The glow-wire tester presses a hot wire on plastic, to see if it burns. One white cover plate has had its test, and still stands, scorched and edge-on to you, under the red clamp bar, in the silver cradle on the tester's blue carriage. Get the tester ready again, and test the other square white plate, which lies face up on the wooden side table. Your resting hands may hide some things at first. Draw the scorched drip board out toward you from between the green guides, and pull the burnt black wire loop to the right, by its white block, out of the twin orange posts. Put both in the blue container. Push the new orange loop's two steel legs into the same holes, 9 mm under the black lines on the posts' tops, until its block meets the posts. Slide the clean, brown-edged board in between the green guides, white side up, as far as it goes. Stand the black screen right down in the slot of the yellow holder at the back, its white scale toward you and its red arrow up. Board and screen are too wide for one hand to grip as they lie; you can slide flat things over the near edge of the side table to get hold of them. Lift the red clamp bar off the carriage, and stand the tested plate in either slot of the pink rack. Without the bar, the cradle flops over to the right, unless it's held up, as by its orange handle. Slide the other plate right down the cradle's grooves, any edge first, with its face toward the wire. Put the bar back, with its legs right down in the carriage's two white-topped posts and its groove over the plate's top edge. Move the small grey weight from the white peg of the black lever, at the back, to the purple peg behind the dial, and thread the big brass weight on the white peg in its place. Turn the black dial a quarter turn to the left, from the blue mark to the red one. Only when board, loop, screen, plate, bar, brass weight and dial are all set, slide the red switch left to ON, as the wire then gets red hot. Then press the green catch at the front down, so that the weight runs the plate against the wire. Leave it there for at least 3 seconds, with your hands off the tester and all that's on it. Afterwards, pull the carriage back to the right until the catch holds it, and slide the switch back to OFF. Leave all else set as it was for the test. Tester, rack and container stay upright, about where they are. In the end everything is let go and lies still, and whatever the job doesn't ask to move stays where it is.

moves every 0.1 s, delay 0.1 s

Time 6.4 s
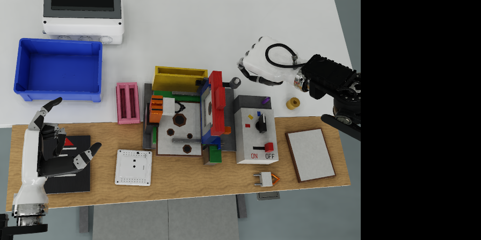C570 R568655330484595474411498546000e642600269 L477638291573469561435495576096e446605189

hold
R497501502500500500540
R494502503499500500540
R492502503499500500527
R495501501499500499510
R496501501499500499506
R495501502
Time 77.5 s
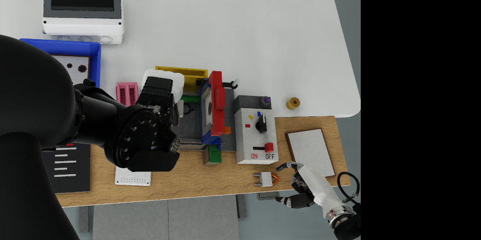C570 R594682271414550510510497599064e647621190 L526657308553583486507512599036e474557271

L502500503e510496502
L504498504
L503499504
L502499504
L500499504
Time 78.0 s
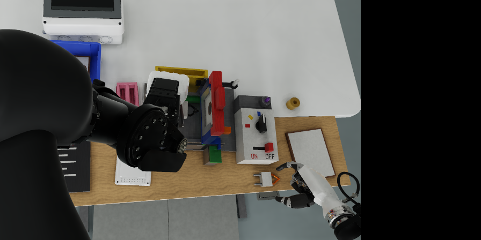C570 R594682271414550510510497599064e647621190 L528658308553583485507513599036e477557272

L498499504
L498499504
L498499504
L498499502
L499500501
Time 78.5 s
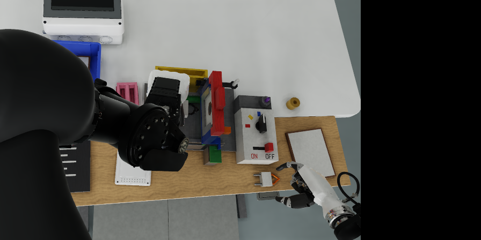C570 R594682271414550510510497599064e647621190 L528657308553584486507512599036e477556272

hold
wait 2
L499490501
L499479501
L490477512502496497490
L479482521504493495490
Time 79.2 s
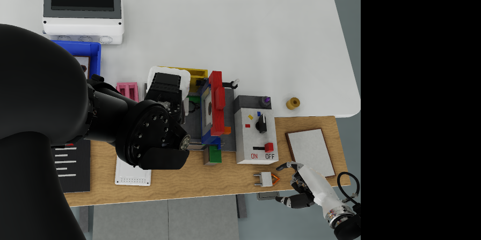C570 R594682271414550510510497599065e647621190 L528654308553584486507512599036e476554271

L471492523504491495490
L469499523503491496490
L472503518501492498490
L472507516500491499490
L470511515499490499490
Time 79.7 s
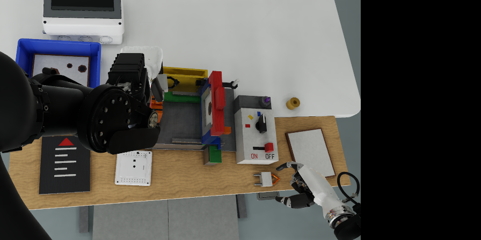C570 R594682271414550510510497599065e647621190 L515650319560580498494507600036e467553268

L468514515499490499490
L481509509499494499490
L481511507498494500490
L475514510498491500490
L470517511498489500490
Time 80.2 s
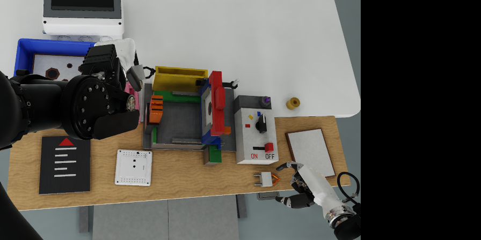C570 R594682271414550510510497599065e647621190 L502655327560580507478508597036e463558267

L481512506498494500490
L480511506498493500490
L473511509498490500490
L467513509497489501490
L479509505498493501490
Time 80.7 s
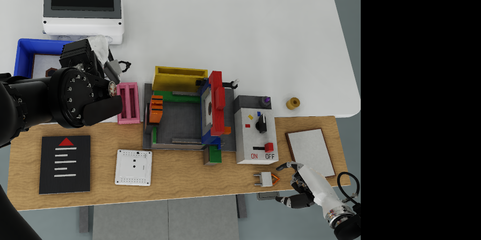C570 R594682271414550510510497599065e647621190 L488661332558580514463511592036e461563267

L479507504499493501490
L472508506498490500490
L468509507498489500490
L477507504499492501490
L482508502499494501490
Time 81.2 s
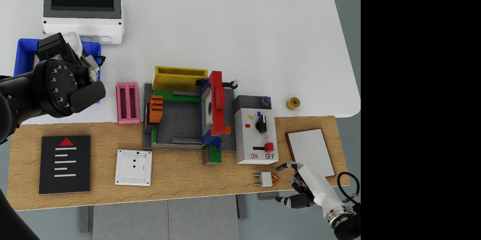C570 R594682271414550510510497599065e647621190 L475665335554582520449513585036e460567267

L484508503499495500490
L486508502499495500490
L489506502499496500490
L492506501499497500490
L493505501500497499490
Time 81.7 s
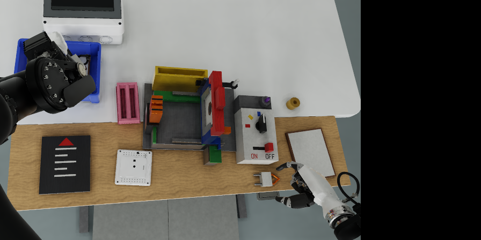C570 R594682271414550510510497599065e647621190 L467668336551583524441513580036e460570267

L495504500
L496503500500499500490
L496502501500498500490
L496503501
L496503501499498500490
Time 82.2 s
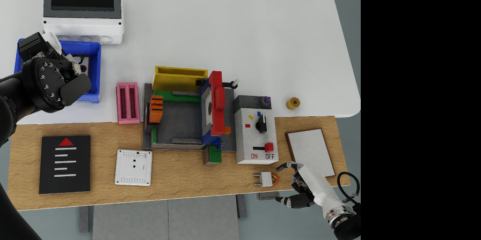C570 R594682271414550510510497599065e647621190 L464670337550582526439513578036e460572266

L498503500
hold
hold
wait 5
L500510500
L499520501501500499490
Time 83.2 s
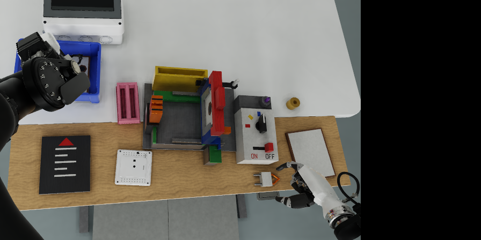C570 R594682271414550510510497599065e647621190 L463671337550583526437513577036e460574267

L500517498
L500516497
L499515500
L500516499501500500490
L501511499
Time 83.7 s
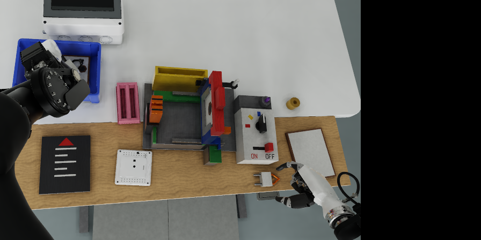C570 R594682271414550510510497599065e647621190 L462679338551582527438513577036e462581267

L500509499
L500508500
L500508499
L501507499
L500505500
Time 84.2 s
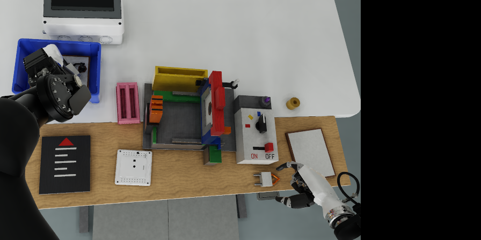C570 R594682271414550510510497599065e647621190 L462683338551582528438513577036e463585267

L500505500
L500506500
L501506499
L501503499
hold
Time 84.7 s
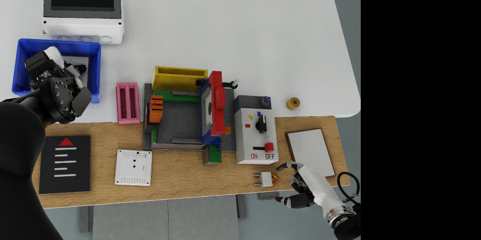C570 R594682271414550510510497599065e647621190 L462685338551582528438513577036e464587266

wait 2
L500501500500500499520
L500501500500500499520
L500501499500500500516
L500500500500500500505
hold
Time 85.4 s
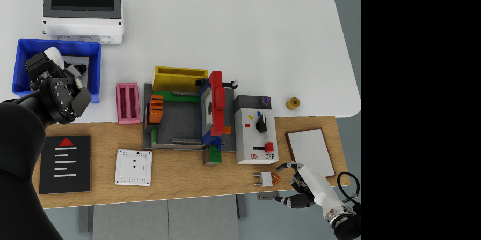C570 R594682271414550510510497599065e647621190 L462686337551581528438513577046e464588266

hold
hold
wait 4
R503502500501493497500
R506505499500485494500
R509506500500482493500
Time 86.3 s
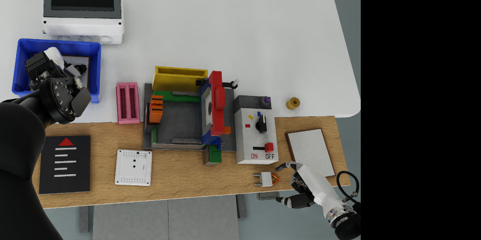C570 R594683271415552504502497600065e649621191 L462686337551581528438513577046e464588266

R510505502500482493500e511495509
R511505501500482492500e509496508
R510505501500483493500
R509506502500484493500
R508506502500485494500
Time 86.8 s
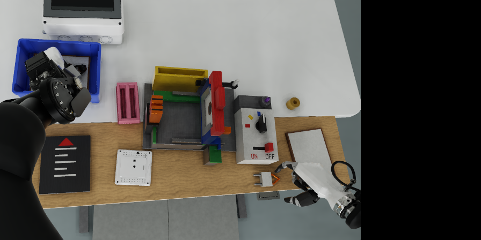C570 R598686270425562477470500595065e656618197 L462686337551581528438513577046e464588266

R505508501500491496500
R504511501501496498500
R500510498
R500507497
R500503494
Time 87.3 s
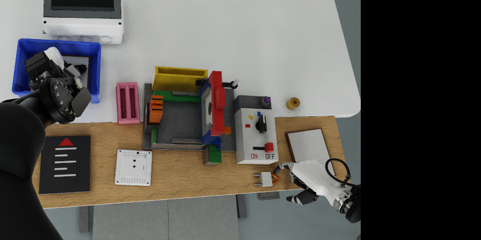C570 R600690271431565469459500591065e658617201 L462686337551581528438513577046e464588266

R501502490
R501501488
R502500488
R501500488
R500501487
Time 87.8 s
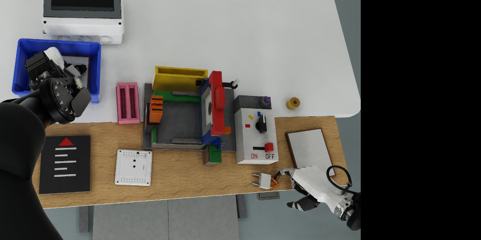C570 R600691266431565469459500591065e659615199 L462686337551581528438513577046e464588266

R498501487
R498501488
R498500489
R498500490
R500498493
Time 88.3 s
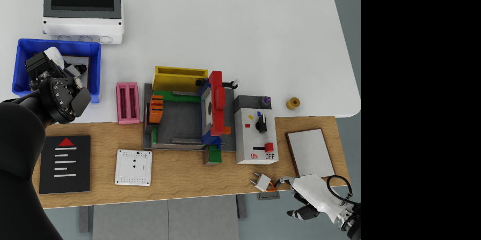C570 R599691261431565469459500591065e659613196 L462686337551581528438513577046e464588266

R503495496
R505487499
R505481500
R503488499
R502497499
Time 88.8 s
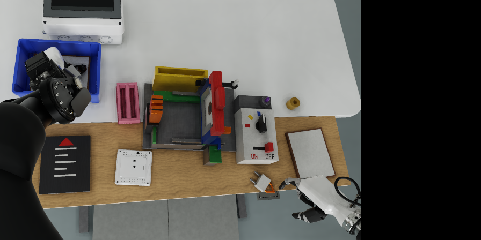C570 R600685260431565469459500591065e661609195 L462686337551581528438513577046e464587266

hold
hold
hold
R487498503502493502486 L499485500500500500505
R473495507505487504486 L499471500500500500505
R468494509507484506493 L497462503
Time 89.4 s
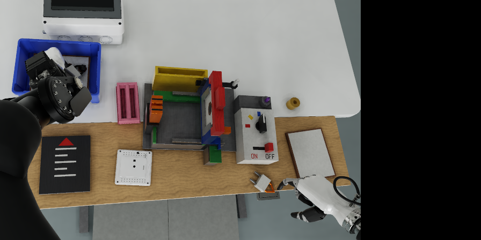C570 R599685260431565466455499590062e661609195 L463684337552581527438514577047e463586266

R468494508508483506500 L497461503
R469495506508482505500 L499473499502506501500
R470496504507482505500 L501485495502512501500
R472498502507482504500 L504496487501515501500
R474498501508482504500e501506528 L506499485501517501500
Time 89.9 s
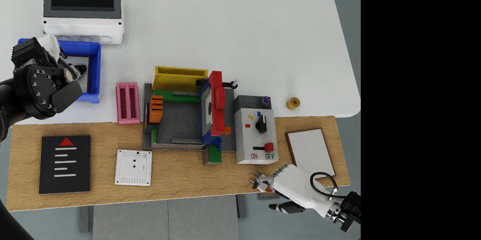C570 R582682263438563454431483570055e661615204 L464671336553581523445512583048e458573265

R476499500508482504500e502504530 L508500483501518500500
R480501499508481502500 L508499482501518500500
R482502499507482501500 L509499481501518501500
R483502499507482502500 L510498481502518501500
R486502500508482502500e499499532 L511497480502518500500e490496491
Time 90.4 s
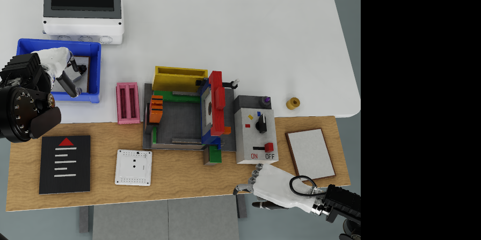C570 R570682261454567442412471537055e660618218 L470671326558582504479510597048e453569262

R489502501508482501500e500496536 L511497480501518500500e490496491
R496502505508481499500 L510498479500518501500
R498501506508481498500 L510499479500518502500
R500500508509482498500 L513497481501518501500
R501499509509482498500e498488533 L513497480501518501500
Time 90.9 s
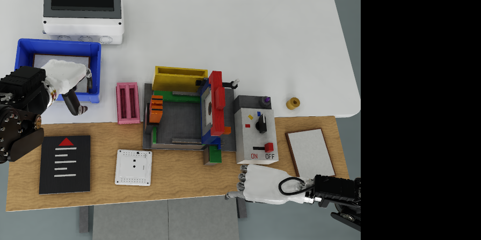C570 R567683261474575440405469502055e659617232 L476670315554583485514509599048e450567259

R505499510509482498500e498484536 L513498480501519501500
R509498513509482497500 L514498480501519501500
R510498513509483496500 L513499479500518501500
R510497512509483496500 L514500479500518501500
R511497510508482496500e495480529 L514500479500519501500e498500498
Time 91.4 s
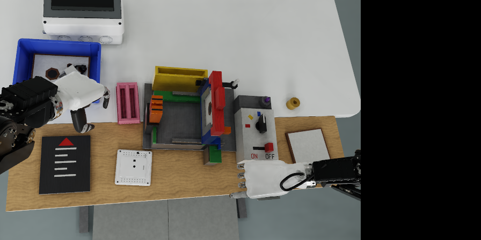C570 R570683265497585447409476467055e657611245 L483669304545584469546509588048e450565259

R513498510507482495500e494477531 L515500478500520500500e497501498
R516497512508482494500 L510502476499518500500
R516497510508482495500 L510502476499518501500
R517499508507482494500 L512501477500519501500
R519499509506482493500e485465533 L513500478501519500500
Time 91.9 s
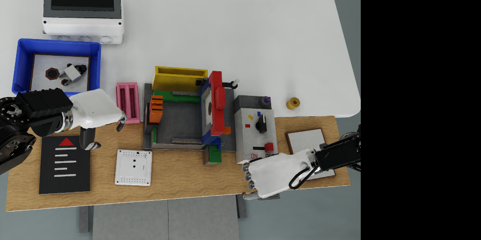C570 R577682268520589460423489437055e654602257 L489670292530584455574510567048e450564259

R520497511506482493500e480461534 L511500477500519500500e497502498
R521497514507482493500 L510500477500519500500e496503496
R512497510505489496500 L502501485500510500500
R503498505502496498500 L503500487500509499500
Re491488508 L504499485500511499500
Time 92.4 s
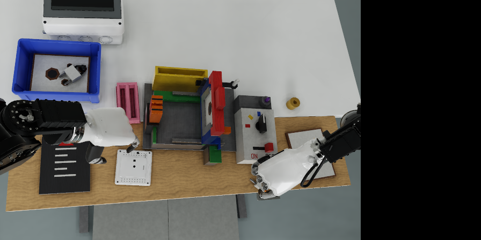C570 R586682272537589475441502419055e647589269 L494670282516584449590509543048e450565259

Re489487509 L504500485500511500500
R500499502 L503500492500507500500e496502496
L502499493500506500500e494503495
L498501490500505500500
Re488487509 L500500491500505500500
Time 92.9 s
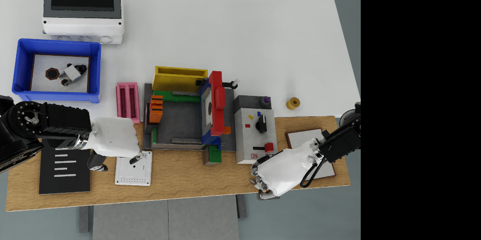C570 R586682272538589475442502419055e645586271 L495669277508585447595509530048e449565258

Re486485510 L501500493500505500500
R500499502 L501500494500505500500
L501499494500505499500
L501499494500505499500e496503497
Re490491506 L501500495500504500500e496503496
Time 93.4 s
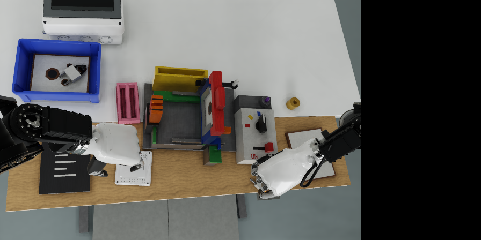C570 R586682272538589475442502419055e642583273 L495669274504585447598508520048e449565258

Re491492506 L499501496
L499501497
hold
hold
hold
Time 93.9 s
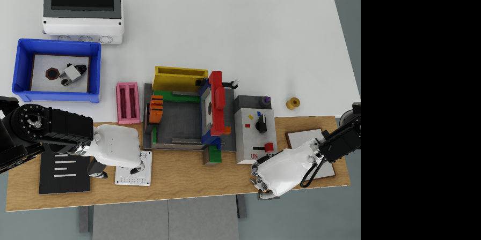C570 R586682272538589475442502419055e640582274 L495669273502585447598509518048e449566258

hold
hold
hold
hold
R500507500
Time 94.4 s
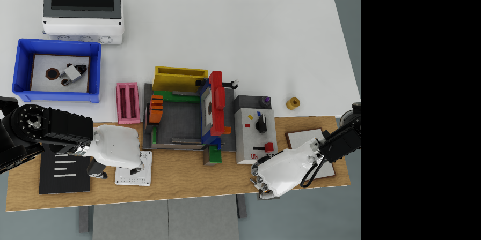C570 R586682272538589475442502419055e640582274 L495669272502585447598508518048e448566257

R501513500500501501500
R502512498
R503510498
R502510498
R502510498e493504503
